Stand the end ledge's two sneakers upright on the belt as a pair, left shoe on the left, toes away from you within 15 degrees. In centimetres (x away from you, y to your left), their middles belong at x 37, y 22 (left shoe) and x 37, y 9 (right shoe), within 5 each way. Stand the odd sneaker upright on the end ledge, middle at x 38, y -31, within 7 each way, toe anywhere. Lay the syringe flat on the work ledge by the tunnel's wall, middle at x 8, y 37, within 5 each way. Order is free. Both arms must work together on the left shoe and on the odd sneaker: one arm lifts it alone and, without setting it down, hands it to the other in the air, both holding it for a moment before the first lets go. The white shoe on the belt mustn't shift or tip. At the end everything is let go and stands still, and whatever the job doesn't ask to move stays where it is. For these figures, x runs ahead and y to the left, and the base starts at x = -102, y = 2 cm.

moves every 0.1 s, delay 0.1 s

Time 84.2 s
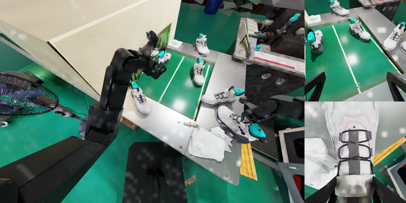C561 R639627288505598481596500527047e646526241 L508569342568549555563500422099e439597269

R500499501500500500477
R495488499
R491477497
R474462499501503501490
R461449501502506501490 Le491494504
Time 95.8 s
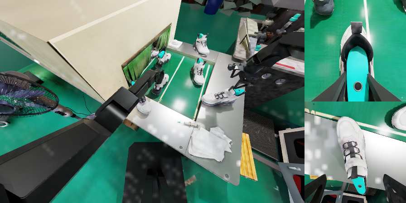C561 R627602342496600501521500598091e628516281 L515627376533574558587499451031e450586287

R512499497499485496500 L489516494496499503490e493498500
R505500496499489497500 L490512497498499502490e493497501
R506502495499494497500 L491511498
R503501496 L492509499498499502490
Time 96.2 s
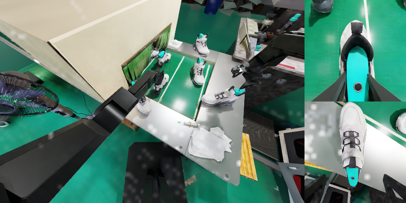C561 R632602341502600500500500600091e627514282 L514628374533575557587499451031e449586287

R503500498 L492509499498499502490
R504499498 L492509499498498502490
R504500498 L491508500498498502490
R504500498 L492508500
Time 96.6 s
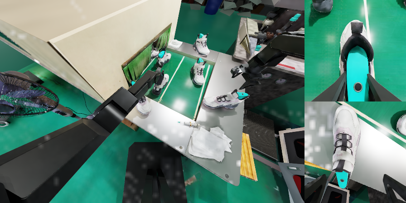C561 R631602341502600500499500600091e627514282 L514628374533575557587500451031e449586287

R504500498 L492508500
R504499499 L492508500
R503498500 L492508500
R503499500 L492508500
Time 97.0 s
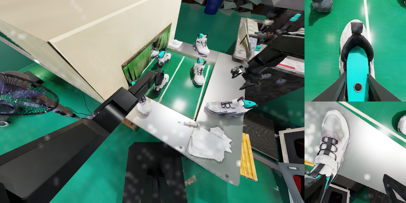C561 R631602341502600500499500600091e627514282 L514629374533575557587500451031e449586287

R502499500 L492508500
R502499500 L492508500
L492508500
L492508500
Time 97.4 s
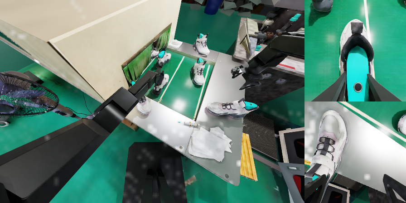C561 R632602341502600500499500600091e627514282 L514629374533575557587500450031e449586287

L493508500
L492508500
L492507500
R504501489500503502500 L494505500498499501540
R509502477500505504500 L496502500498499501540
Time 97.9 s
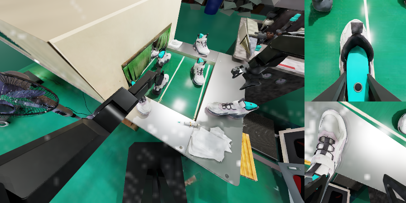C561 R632602341502600500500500600091e628514280 L514629374532576557587500450035e449586287

R518506455500509507500 L498500500499499501540
R520510441500512510500 L501497500500499500520
R517520442499510509500 L499488497499500500507
R511526451498507507500 L499477493
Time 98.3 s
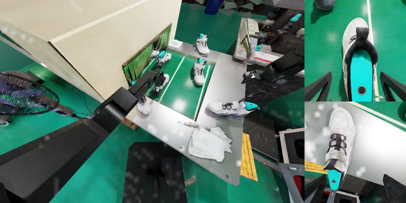C561 R641603326494600503515498599091e636514268 L513629374531577556588500452079e448586287

R496538473498503505500 L494455492502501499500
R489548486498500503500 L491442489503502498500
R487549491497498501500 L487432494506504496500
R489544494496498500500 L487430497508506494500
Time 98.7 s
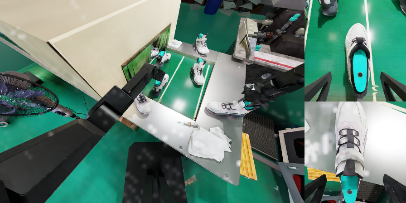C561 R642617318489599505520498598091e639518262 L510612371531577556587501450079e442585287

R493531496 L484429502509507494500
R497524494 L482426507510507494500
R498514494 L481431508509507495500
R497509495 L482437507508507495500
